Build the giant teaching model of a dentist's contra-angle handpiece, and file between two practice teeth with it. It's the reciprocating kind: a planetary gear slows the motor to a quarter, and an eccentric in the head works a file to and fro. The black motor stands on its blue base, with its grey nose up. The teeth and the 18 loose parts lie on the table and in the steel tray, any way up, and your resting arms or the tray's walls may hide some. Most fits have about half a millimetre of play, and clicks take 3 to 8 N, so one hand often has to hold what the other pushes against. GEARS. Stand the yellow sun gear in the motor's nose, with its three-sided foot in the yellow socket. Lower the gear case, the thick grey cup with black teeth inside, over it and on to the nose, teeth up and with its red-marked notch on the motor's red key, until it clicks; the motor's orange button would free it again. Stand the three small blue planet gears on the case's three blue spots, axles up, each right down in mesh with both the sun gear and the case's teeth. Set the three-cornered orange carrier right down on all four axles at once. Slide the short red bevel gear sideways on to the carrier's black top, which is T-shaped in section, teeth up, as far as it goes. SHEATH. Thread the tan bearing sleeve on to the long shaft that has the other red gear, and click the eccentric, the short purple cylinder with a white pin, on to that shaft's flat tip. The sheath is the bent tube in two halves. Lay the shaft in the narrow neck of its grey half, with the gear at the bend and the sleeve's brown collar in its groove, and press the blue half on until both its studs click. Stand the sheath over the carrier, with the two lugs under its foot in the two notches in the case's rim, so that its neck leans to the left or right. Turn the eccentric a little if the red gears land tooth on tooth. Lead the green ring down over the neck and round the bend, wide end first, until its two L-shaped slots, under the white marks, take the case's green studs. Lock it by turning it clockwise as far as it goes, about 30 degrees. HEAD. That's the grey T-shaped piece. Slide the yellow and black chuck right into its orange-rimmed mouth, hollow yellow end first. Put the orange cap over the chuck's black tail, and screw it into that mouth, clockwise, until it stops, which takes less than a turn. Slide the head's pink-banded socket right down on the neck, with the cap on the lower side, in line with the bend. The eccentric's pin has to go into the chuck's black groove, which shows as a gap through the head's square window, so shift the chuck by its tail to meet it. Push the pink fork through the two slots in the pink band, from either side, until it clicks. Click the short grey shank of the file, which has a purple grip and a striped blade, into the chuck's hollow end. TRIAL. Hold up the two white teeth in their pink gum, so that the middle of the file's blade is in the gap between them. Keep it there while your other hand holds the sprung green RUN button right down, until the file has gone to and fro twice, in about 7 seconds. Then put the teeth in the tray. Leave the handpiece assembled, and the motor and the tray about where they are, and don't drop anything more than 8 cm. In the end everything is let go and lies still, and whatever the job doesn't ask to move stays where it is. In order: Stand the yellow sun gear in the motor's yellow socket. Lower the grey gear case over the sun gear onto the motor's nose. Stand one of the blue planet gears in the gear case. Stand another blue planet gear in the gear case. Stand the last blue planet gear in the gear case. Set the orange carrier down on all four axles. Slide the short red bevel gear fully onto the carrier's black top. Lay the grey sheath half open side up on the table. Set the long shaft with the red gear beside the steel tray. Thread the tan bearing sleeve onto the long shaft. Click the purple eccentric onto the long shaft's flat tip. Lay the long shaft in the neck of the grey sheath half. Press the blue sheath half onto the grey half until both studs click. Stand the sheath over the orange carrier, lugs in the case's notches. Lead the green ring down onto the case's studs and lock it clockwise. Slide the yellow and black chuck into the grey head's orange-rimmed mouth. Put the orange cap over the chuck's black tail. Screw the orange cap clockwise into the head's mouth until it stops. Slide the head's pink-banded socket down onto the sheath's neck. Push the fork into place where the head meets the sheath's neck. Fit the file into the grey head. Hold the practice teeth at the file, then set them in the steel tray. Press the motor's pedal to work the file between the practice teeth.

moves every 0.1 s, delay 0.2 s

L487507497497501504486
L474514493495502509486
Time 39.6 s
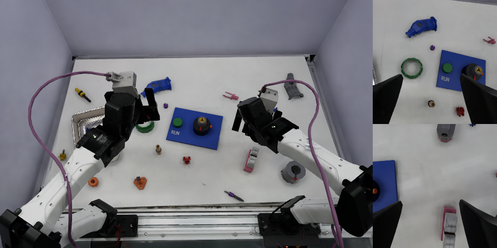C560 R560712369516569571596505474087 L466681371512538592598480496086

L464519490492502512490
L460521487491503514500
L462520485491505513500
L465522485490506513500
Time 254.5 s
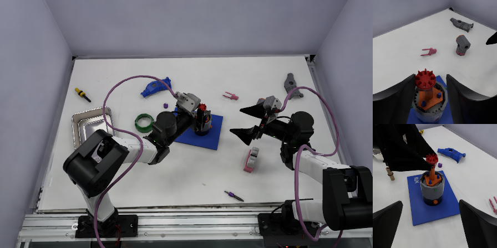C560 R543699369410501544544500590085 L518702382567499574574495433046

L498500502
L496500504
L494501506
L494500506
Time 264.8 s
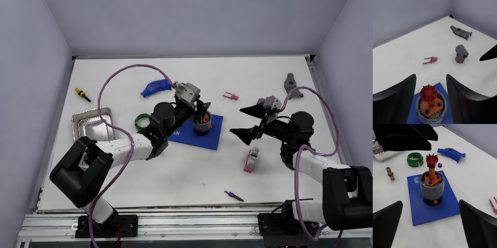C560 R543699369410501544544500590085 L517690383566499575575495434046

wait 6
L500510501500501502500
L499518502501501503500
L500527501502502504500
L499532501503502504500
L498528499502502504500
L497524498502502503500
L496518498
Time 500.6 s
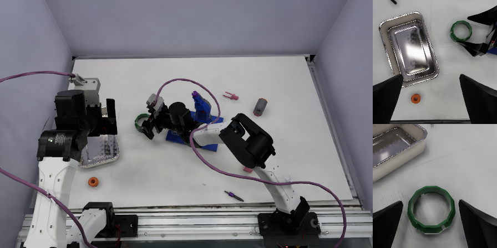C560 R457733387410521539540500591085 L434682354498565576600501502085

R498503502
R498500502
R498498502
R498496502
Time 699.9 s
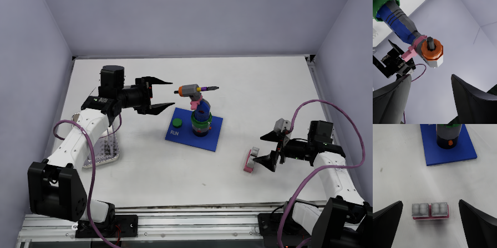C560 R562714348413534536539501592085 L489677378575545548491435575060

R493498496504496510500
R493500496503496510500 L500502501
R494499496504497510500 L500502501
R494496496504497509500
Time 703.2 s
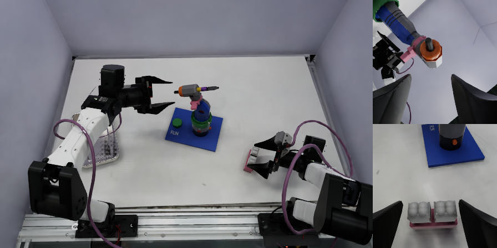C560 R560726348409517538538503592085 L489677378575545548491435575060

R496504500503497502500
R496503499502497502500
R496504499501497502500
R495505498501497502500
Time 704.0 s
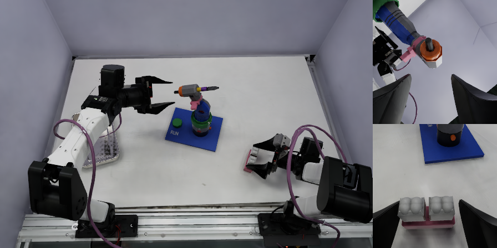C560 R560731349409515538538500592085 L489677378575545548491435575060

R496497497500497502500
R496496498501497502500
R496497499
R497498500
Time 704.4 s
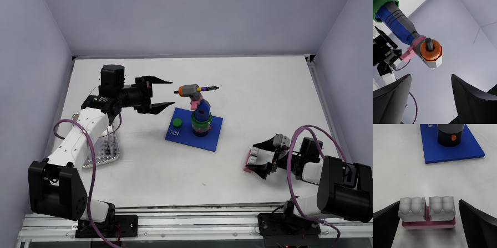C560 R559731349408515537538501593085 L489677378575545548491435575060

hold
hold
hold
hold
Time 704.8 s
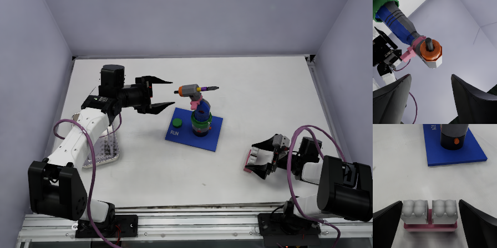C560 R558730348407513535536500593085 L489677378575545548491435575060

hold
hold
hold
R501500500500501499460
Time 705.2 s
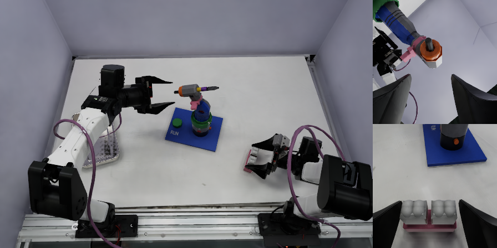C560 R558730349407513535536500593085 L489677378575545548491435575060

R501500500500501499460
R500500500500501499460
R501500500500501499460
R501500500500501499460
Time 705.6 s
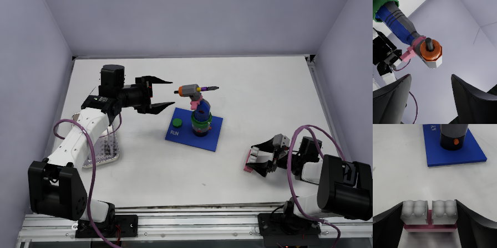C560 R558730349407513535536500593070 L489677378575545548491435575060

R501500500500501499460
hold
hold
hold
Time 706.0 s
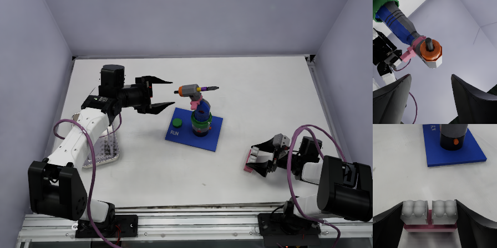C560 R558730349407513536536500593070 L489677378575545548491435575060

hold
hold
hold
hold
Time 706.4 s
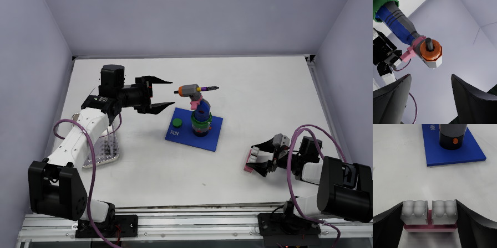C560 R559730349408514536536500593070 L489677378575545548491435575060

R501490500 L491505492507498503460
R502480500 L483511485514497506460
R496470503494498501490 L481517483521497509460
R490465507488496502490 L483517485526498510478
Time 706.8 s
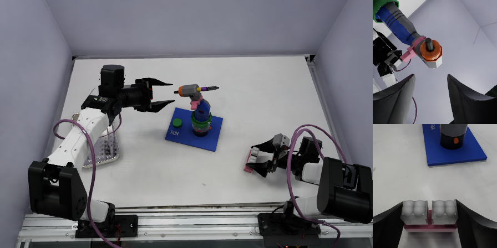C560 R558729348408514536536501593070 L488678378574545549491434574035

R483468509479495504490 L490515493530500511483
R478473506472495505490 L493518497531500512500
R478475507468496505490 L494518500531500513500
R478473509467498505490 L495515501533500514500
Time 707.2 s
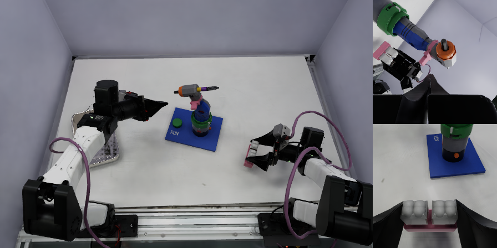C560 R555719350406515530532507595070 L484684372570542558497420560000

R478472511466499504490 L495513503533500515500
R478473510465500503490 L496513502533500515500
R478473511465501502490 L498515502533500516500
R478472511465502501490 L500515501532500517500
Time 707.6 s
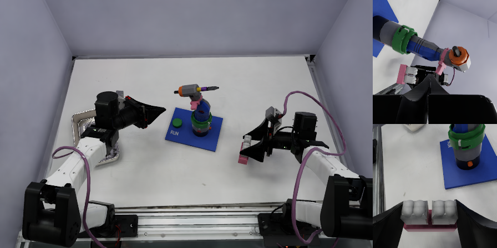C560 R548711352404519521526534590070 L481691372564536568509409540000

R477472511465503501490 L502516502532500518500
R476472511465504500490 L502516504531500519500
R476472511466505500490 L502521505529500521500
R476471512466505500490 L502524506527500522500
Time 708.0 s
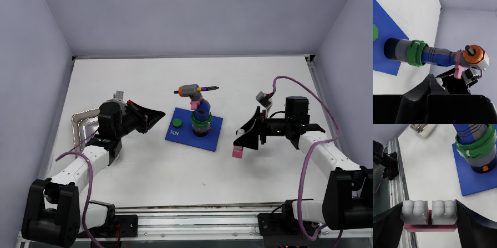C560 R541703354404524514525559577070 L481698373560528575524404516000

R476470513466506500490 L503525506525500524500
R476470514466507499490 L503526507523500525500
R476470513467508499490 L504527508521501526500
R475469512467509498490 L504528508518501527500
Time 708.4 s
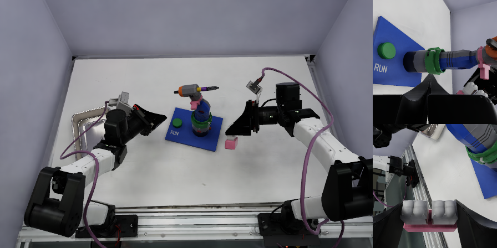C560 R533694356404528509528578555070 L482706374556525579544410497000

R475469513468510498490 L505530509515502529500
R475469514468510498490 L506529509513503529500
R476471514469511498490 L507525512511503528500
R477473513470511498490 L508519516511504526500
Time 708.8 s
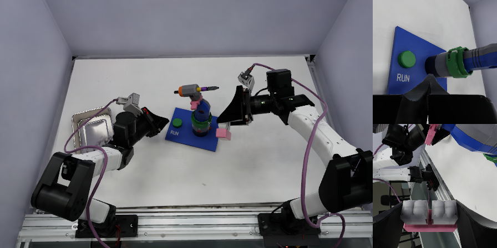C560 R526685358405532506532590529070 L484716377552530580565426485000

R479476512473510499490 L509513517509504523500
R481477511476509499490 L509514514507504521500
R484480511480508499490 L509514512504503518500
R486482511484507499490 L510513510503503516500
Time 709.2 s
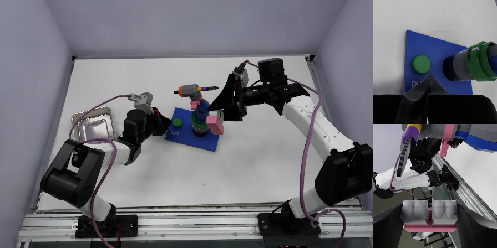C560 R520678360407536505536593502070 L486723381548536580580445477000

R488485509487506499490 L513511512502503513500
R489487509489505500490 L514509513502503510500
R491490508493504500490 L512507510502503507500
R495493512496503500490 L507504505501502505500
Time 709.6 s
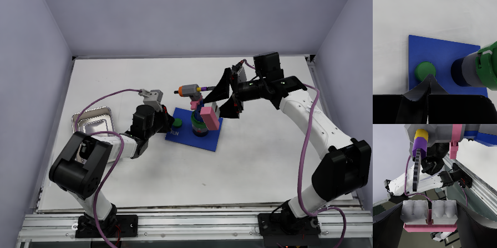C560 R516673362408538504537592486070 L489726385546541579586457472000

R497494515498503500490 L504501500501501503500
R499494518 L504499499
R499495516 L504499499
R501495516 L504498499
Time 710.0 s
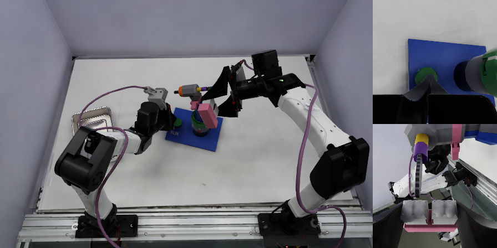C560 R515673363408539504538590479070 L490728388545543578588461471000

R501495515 L504498499
R502494517 L504498499
R503494518 L502498500
R503494517502501502490 L501498500
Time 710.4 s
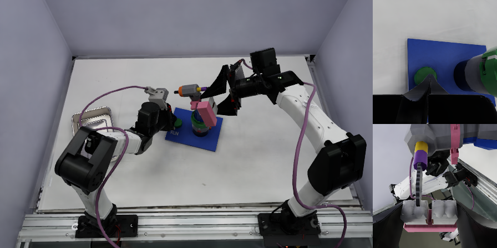C560 R515673365408540504538590478070 L491728387545543578588462471000

R502494513503500502490 L500498501
R501494510503499502490 L500498501
R500493508504499502490
R500492508504499502490
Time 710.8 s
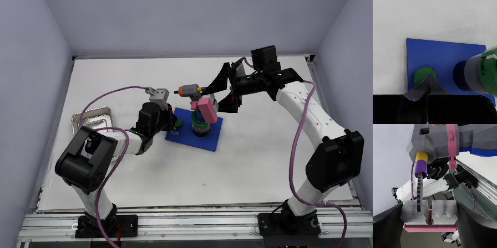C560 R516674367409540505538589476070 L491728387545543578588462471000

R500492507504499503490
R500492507504499503490
R500493506503499502490
R499494504503499502490
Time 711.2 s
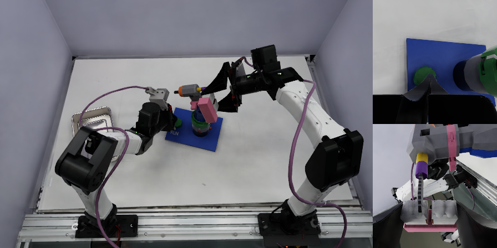C560 R516674368409541505538589476070 L491728387545543578588462471000

R499495502502499502490
R499497499
R499498500
hold
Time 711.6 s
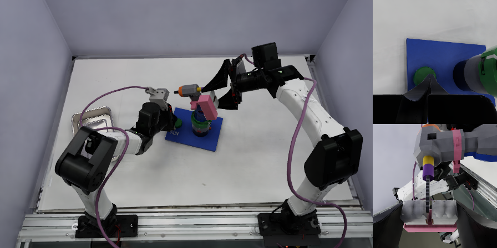C560 R516672369408539505537590478070 L491728387545543578588462471000

hold
hold
hold
hold
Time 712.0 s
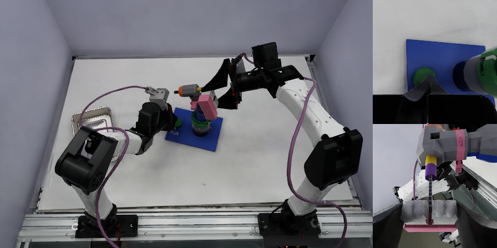C560 R516672370408538505537591479070 L491728387545543579588462470000

R501502502
R503503506
R503503507
R503503509
R503502507
R502500505
R502500504
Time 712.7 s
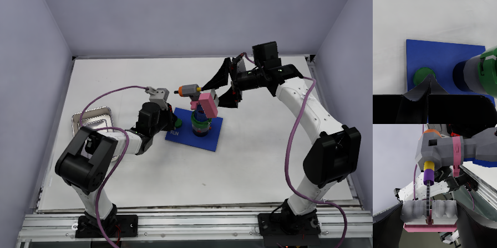C560 R516673372408538506536591478070 L491728387545542579588462470000

R502501503
R502501503
R503502503
R503502503
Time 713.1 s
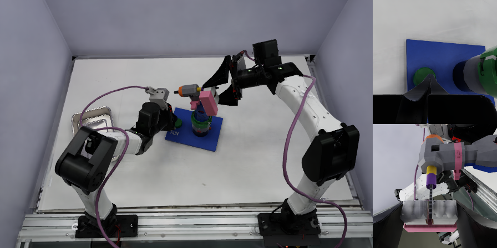C560 R516673374408538506536591480070 L491728387545542579588462470000

R503502503
R503502502
R502501503
R502501502
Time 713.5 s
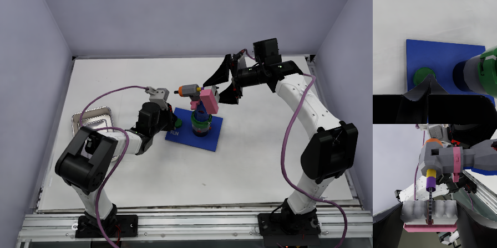C560 R517673375408538506536591480070 L491728387545542579588462470000

R502502502
R502502501
R502502500
R502501499
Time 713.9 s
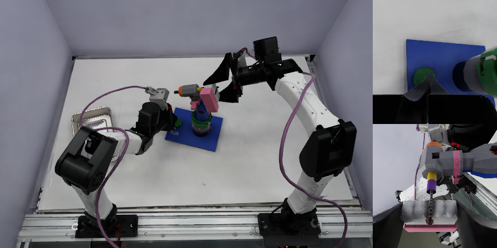C560 R517673377408538506536591480070 L491728387545542579588462470000

R501501498
R501500498
R501501498
R501501498
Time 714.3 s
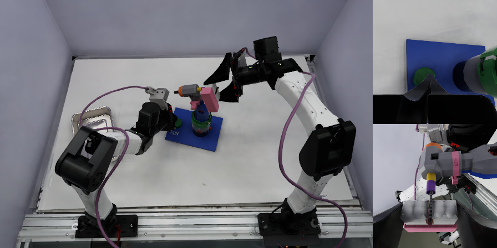C560 R517673377408538506536591480070 L491728387545542579588462470000

hold
hold
R501501502
R501501505
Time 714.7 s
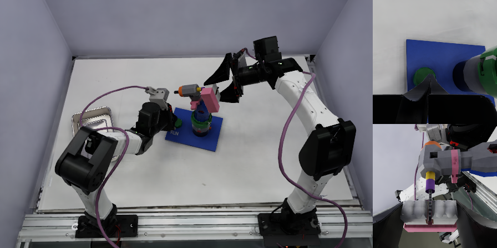C560 R518673377408538505537591479070 L491728387545542579588462470000

R502501507
R502501507
R502500506
R502500506
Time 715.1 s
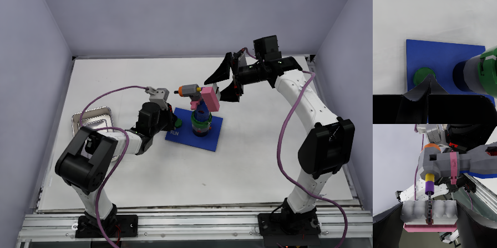C560 R518674378408539505537591478070 L491728387545542579588462470000

R501499504
R500500502
hold
hold
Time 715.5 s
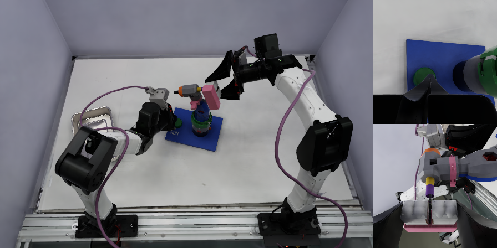C560 R519674380408539505537591479070 L491728387545542579588462470000

hold
L499507501
L499514501
L498516502
L497522500
L497524498
L497522497
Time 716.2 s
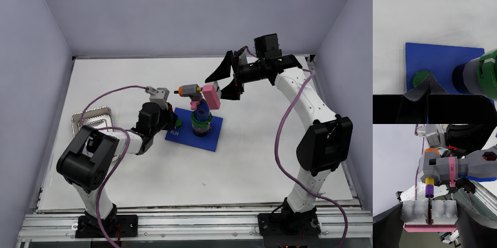C560 R519674380408539505537591478070 L492728388545540580587462470000

L496523496
L495525495497500501500
L496523493497500502500
L495525493497500502500
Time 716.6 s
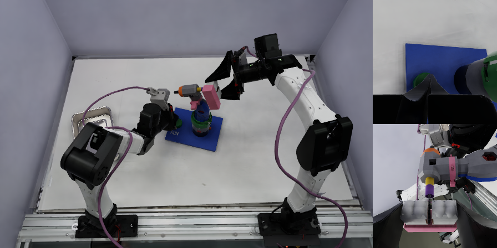C560 R519674380408539505537591478070 L493730390545539580587462469000

L495524493497500502500
L495523494497500502500
L495522493496500502500
L495519493496500502500
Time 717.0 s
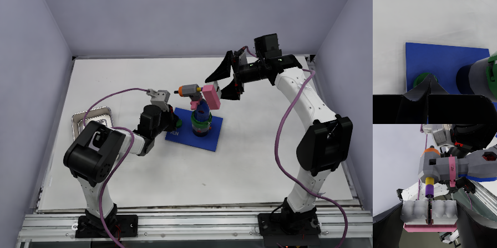C560 R519674380408539505537591478070 L493732390545539580587462469000

L494517493496500502500
L495518493496500502500
L495518492496500502500
L495516493496500502500
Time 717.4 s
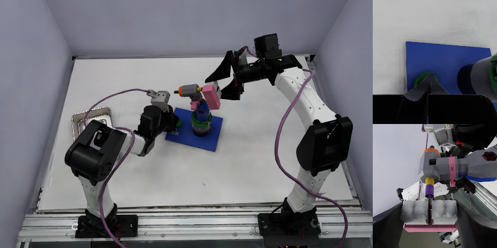C560 R519674380408539505537591478070 L493733390545539580587462469000

L496511495
L496511495497500502500
L496511495497500502500
L497511495496500502500
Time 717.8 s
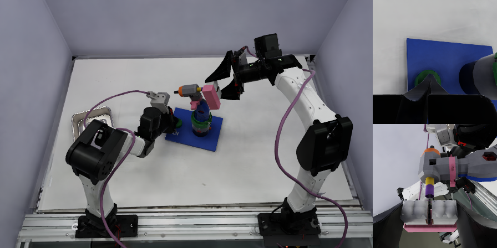C560 R519674380408539505537591478070 L492734389546539580587462469000

L497511496496500502500
L498509496497500502500
L498508496497500502500
L498506497
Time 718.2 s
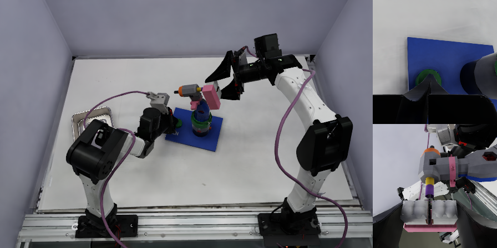C560 R519674380408539505537591478070 L492735389545539580587462469000

L499504497
L499504498
L499503498
L499503498
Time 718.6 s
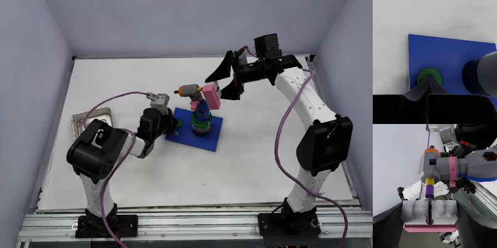C560 R519674380408539505537591478070 L492736388545540579587462470000

L499503498
L499503498
L499503498
L499503498
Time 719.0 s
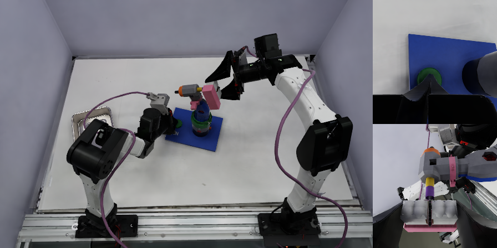C560 R519674380408539505537591479070 L492736388545540579587462470000

L499503498
L499503498
L499502498
L500502499
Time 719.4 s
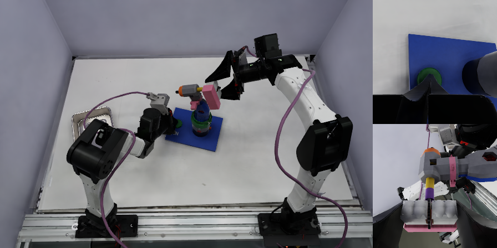C560 R519674380408538505537591479070 L492736388545540579587462470000

hold
hold
hold
hold
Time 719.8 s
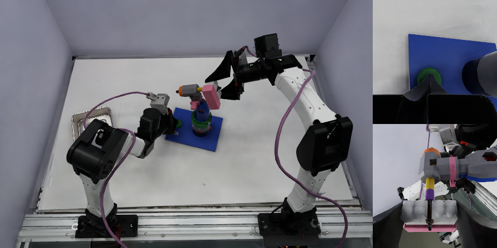C560 R519674380408538505537591479070 L492736388545540579587462470000

hold
hold
hold
hold
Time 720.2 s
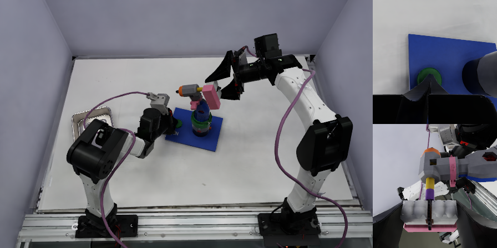C560 R519674380408538505537591479070 L492736388545540579587462470000

hold
hold
hold
hold
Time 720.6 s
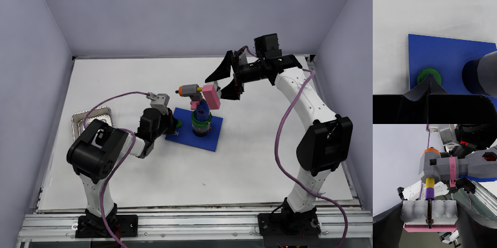C560 R519674380408538505537591479070 L492736388545540579587462470000

hold
hold
hold
hold
